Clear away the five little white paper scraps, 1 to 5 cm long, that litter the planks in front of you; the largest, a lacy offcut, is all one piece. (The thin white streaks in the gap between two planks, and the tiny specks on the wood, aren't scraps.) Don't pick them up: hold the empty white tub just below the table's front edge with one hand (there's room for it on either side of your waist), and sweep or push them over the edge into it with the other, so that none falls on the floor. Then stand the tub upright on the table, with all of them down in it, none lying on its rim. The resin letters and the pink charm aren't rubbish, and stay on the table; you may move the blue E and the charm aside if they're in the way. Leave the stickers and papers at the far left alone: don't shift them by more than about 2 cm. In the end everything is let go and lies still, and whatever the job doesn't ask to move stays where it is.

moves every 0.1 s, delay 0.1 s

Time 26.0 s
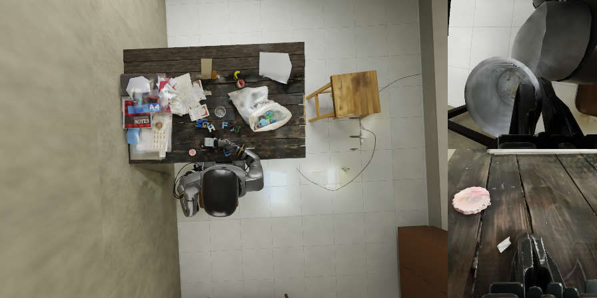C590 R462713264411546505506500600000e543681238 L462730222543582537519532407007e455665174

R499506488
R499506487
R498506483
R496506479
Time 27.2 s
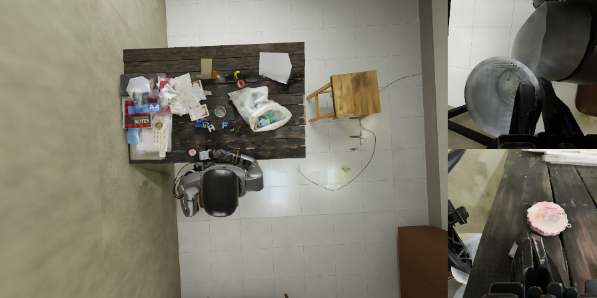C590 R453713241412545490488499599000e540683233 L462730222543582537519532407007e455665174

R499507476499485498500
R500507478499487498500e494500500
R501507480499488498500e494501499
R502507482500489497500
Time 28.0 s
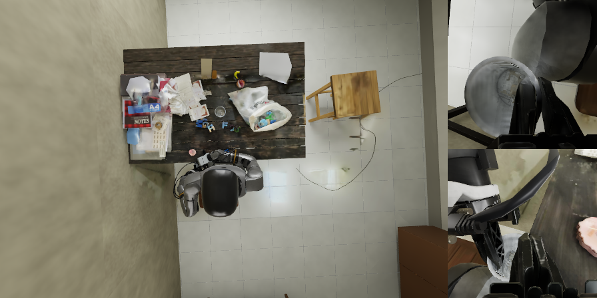C590 R455712231419548466461499592000e539682237 L462730222543582537519532407007e455665174

R546479517500472499500
R549484516499469500500
R553493519499468499500
R555496522500468498500
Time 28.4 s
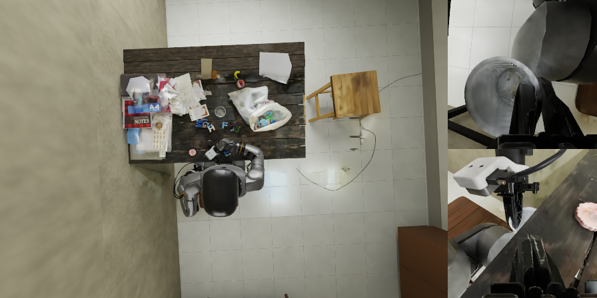C590 R472707237437552443433500574000e545675247 L462730222543582537519532407007e455665174

R551499522500471499500
R547502522500474499500
R535508518500482499500
R523512514500489500500
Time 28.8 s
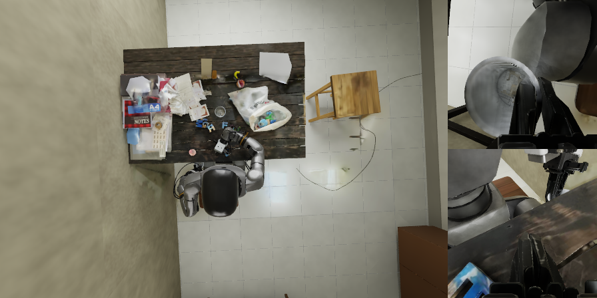C590 R490708243463554424410501544000e544670253 L462730222543582537519532407007e455665174

R513509508500496500500
R507504506
R502500504
R501499505
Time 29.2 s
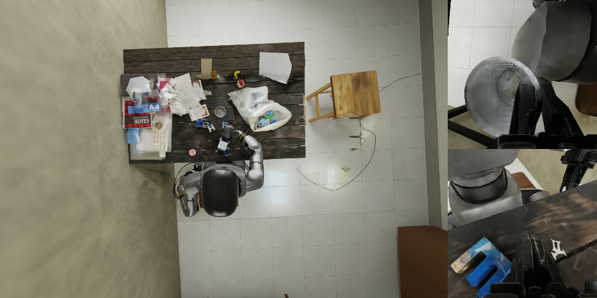C590 R494711244470553421407501536000e541668255 L462730222543582537519532407007e455665174

R500499505
R500498505
R500499504
R500499503
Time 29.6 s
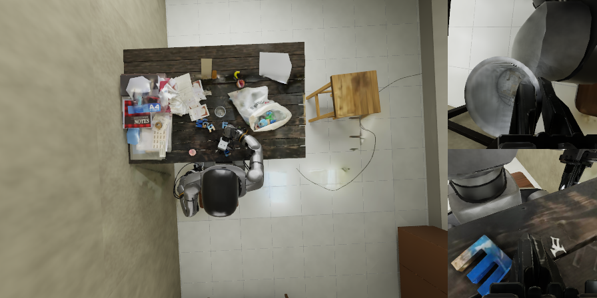C590 R494710245469553421407501537000e541668255 L462730222543582537519532407007e455665174

hold
hold
hold
hold
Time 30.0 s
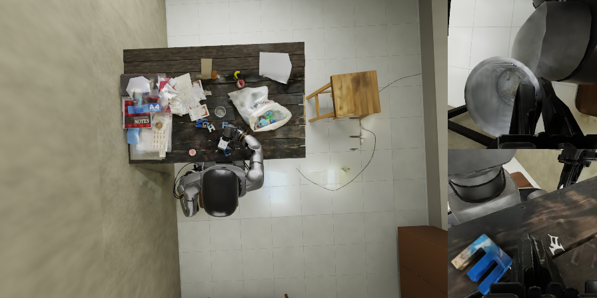C590 R494710245468553422408501538000e541668255 L462730222543582537519532407007e455665174

R498503500499502500500
R497507500498504501500
R496509500497505502500
R496510499496505502500
R494507500497504501500e489500501
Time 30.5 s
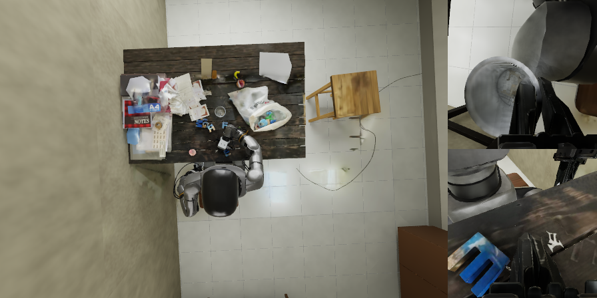C590 R493712246464551422409501542000e539669254 L462730222543582537519532407007e455665174

R492504500e489497504
R492504500
R492504499
R489504500
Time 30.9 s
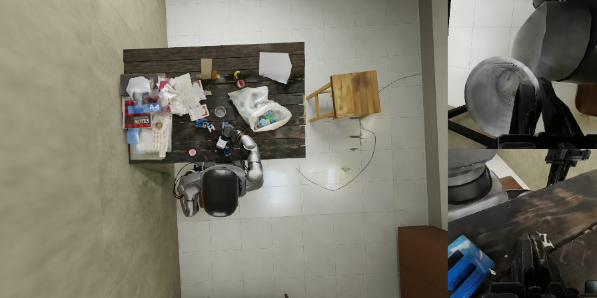C590 R489713246462549422410500544000e535669255 L462730222543582537519532407007e455665174

R487504501
R480504503500506498500
R477504505499512498500
R475504506499514498500
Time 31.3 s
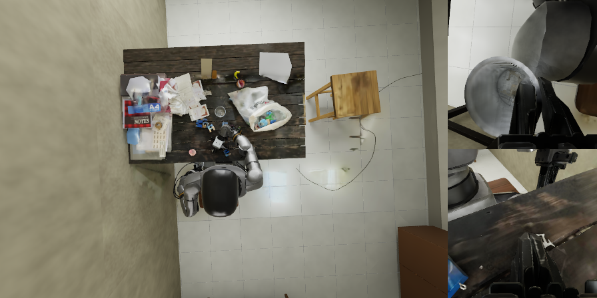C590 R483713247458548423412499548000e529669254 L462730222543582537519532407007e455665174

R473504505500513498500
R476504505500511498500
R481504505500509498500
R484504504500508498500
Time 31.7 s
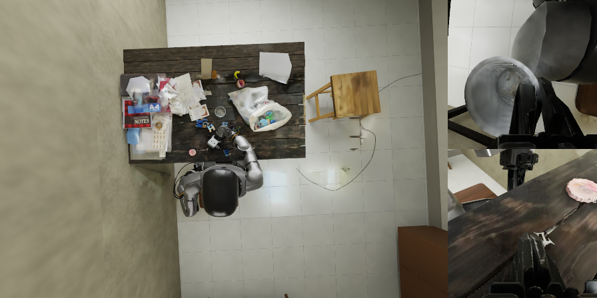C590 R474713250446548431421500561000e528669254 L462730222543582537519532407007e455665174

R487505505501507497500
R488505504501506497500
R488505504500505498500
R493499503500504498500
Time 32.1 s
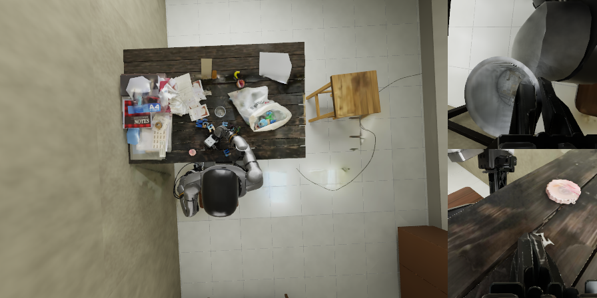C590 R468713252440548436427500568000e526668254 L462730222543582537519532407007e455665174

R499493502500502497500e514492510
R502486504500512498500
R496482503498522501500
R497485503498530502500
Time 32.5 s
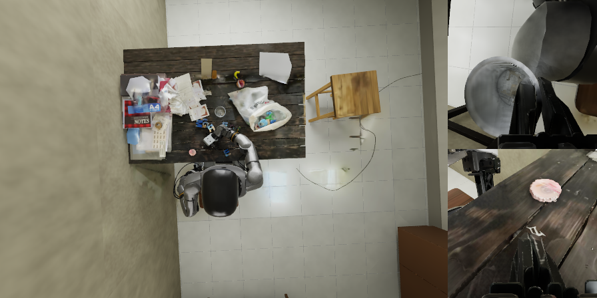C590 R468710256433551445437500577000e532666257 L462730222543582537519532407007e455665174

R492486502498531503500
R495492507499532502500
R494494510499532502500
R496498512500532502500e517515481
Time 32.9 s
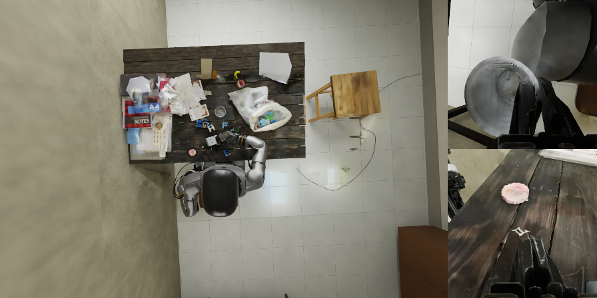C590 R467707260417549475472501596000e547665256 L462730222543582537519532407007e455665174

R497499513500532502500e512519479
R498505514502529502500
R499510514503525501500
R499508509502515501500
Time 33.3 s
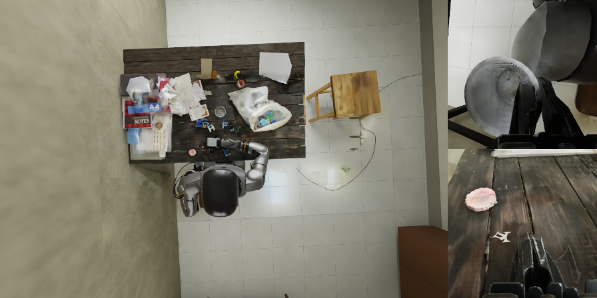C590 R467710264413548508510502599000e551670250 L462730222543582537519532407007e455665174

R498502503502506501500
R499499501
hold
R499499499
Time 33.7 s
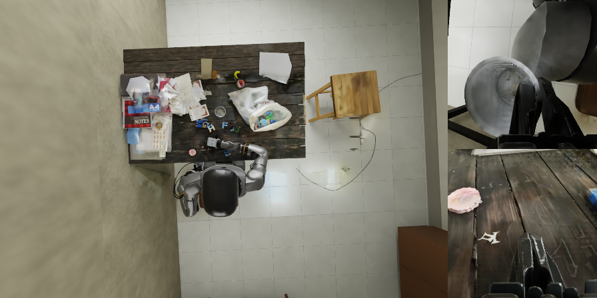C590 R467711266414548516519502598000e551673247 L462730222543582537519532407007e455665174

R498498498
R498498499
hold
hold
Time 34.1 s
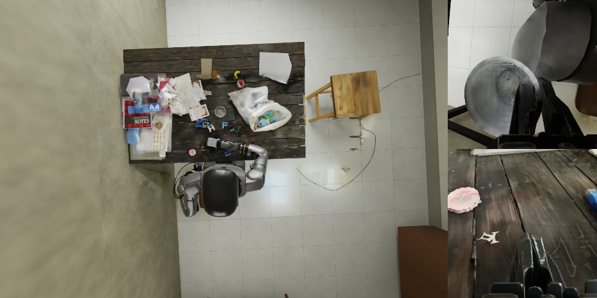C590 R467711266414547517520501598000e551673247 L462730222543582537519532407007e455665174

hold
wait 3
R497504497500497500500
R493507494500494500500
R492511493500492500500
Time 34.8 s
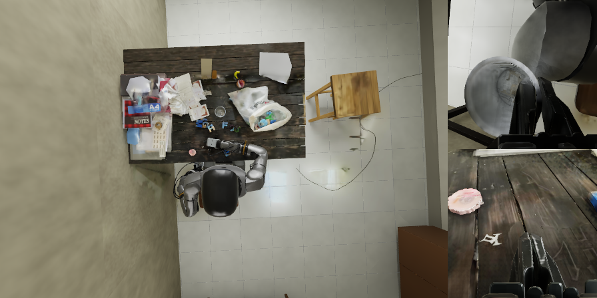C590 R465711265413547514517501599000e549673247 L462730222543582537519532407007e455665174

R492512493501491499500
R494508493501494499500
R497506491501498498500
R499506489
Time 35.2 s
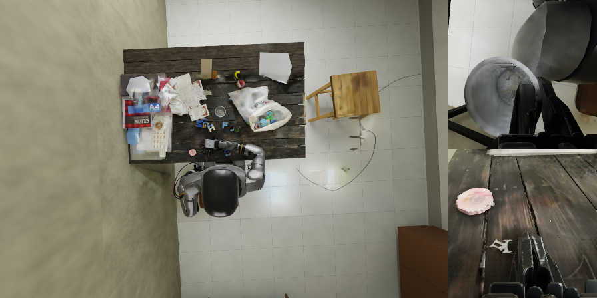C590 R462713263411545509510500600000e547674247 L462730222543582537519532407007e455665174

R499506487
R497506483
R496506479
R494506473
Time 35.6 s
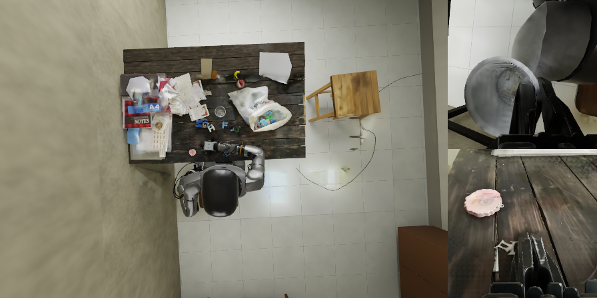C590 R461713259411545510510499599000e546675246 L462730222543582537519532407007e455665174

R492506470
R491506467499495498500
R491506466499491498500
R492506466500485497500
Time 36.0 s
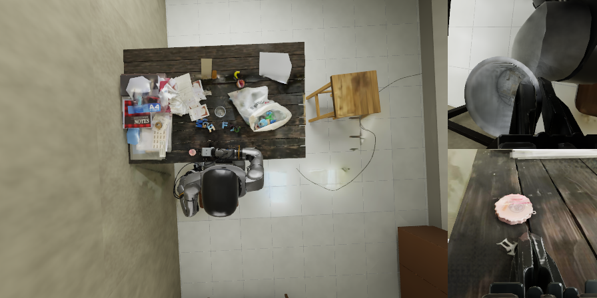C590 R457713250411545507508500600000e544677244 L462730222543582537519532407007e455665174

R492507464500481497500e489503499
R494507468500481497500e490502500
R496507473500483498500
R498507479500485498500
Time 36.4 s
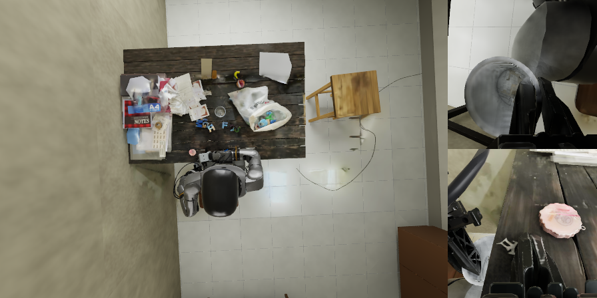C590 R453713238412545489487500599000e540678244 L462730222543582537519532407007e455665174

R499507480500487498500
R501507481500488497500
R502506481500488497500
R508501489500492497500
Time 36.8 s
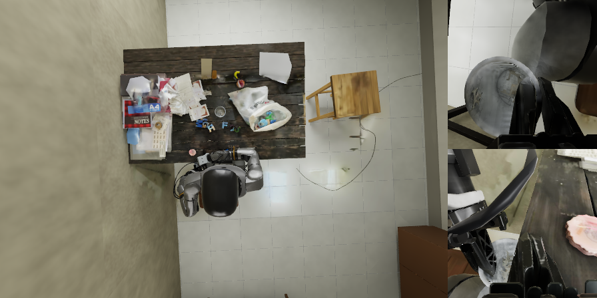C590 R452713232414545475472500596000e538677245 L462730222543582537519532407007e455665174

R514496497500496498500
R521486518499507499500
R524477535498517500500
R526478550498524501500
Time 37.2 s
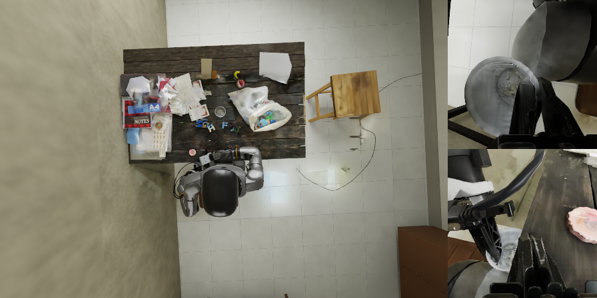C590 R459710237415548480477499597000e544675247 L462730222543582537519532407007e455665174

R526485554498527502500
R529494558498528501500e527501483
R530496561499529501500e522502481
R529498560500528501500
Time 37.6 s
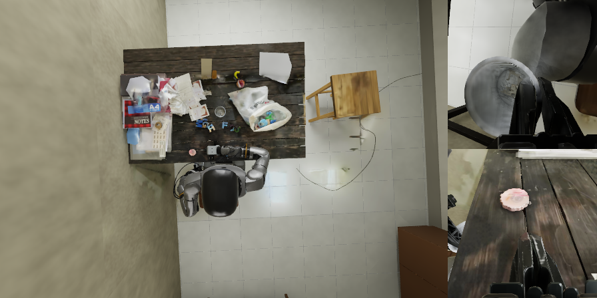C590 R468707254412548505506501600000e554673244 L462730222543582537519532407007e455665174

R528500558502526500500
R521508542500519501500
R516515530499514500500
R508512516499507500500
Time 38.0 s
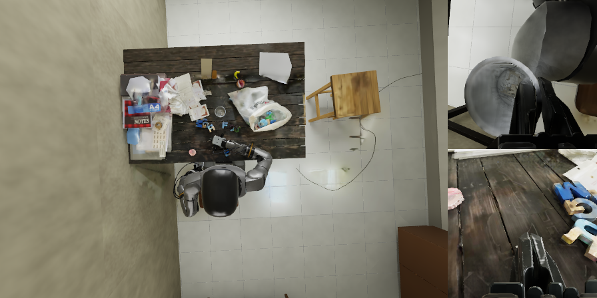C590 R477709273417547531535500594000e557674241 L462730222543582537519532407007e455665174

R504506507
R501501502
hold
R501501501
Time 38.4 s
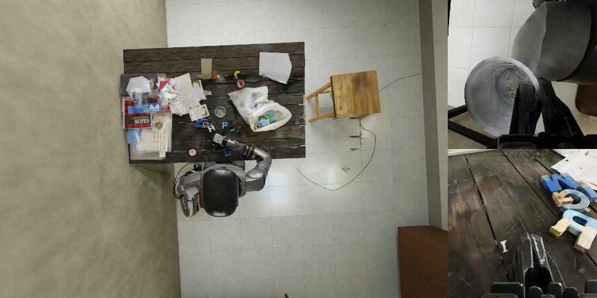C590 R478711275418547533537500593000e557674240 L462730222543582537519532407007e455665174

hold
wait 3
R500504499
R499507498
R498510496
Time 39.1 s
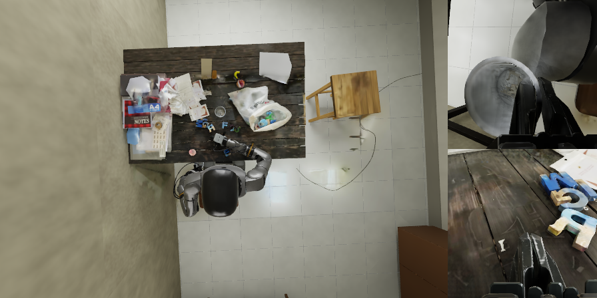C590 R478711275418547533538500593000e557675240 L462730222543582537519532407007e455665174

R497511494
R496508493
R495505491
R494505488
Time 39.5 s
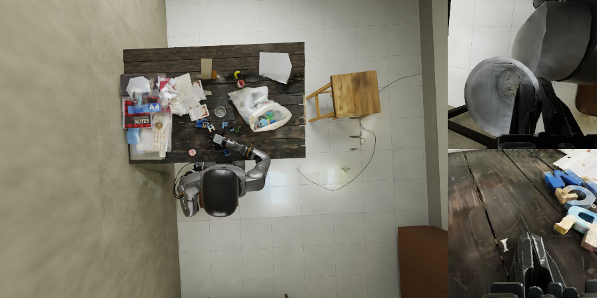C590 R476713274418546534538500593000e555676239 L462730222543582537519532407007e455665174

R494505486
R492506483
R489505480
R486506476
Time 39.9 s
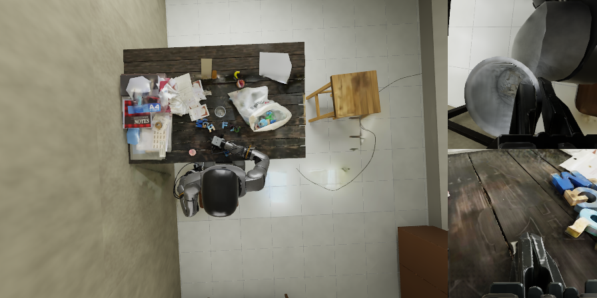C590 R474713271418545535539500592000e554677238 L462730222543582537519532407007e455665174

R483506471
R482506470499497498500
R482506469499494498500
R482506469499489498500
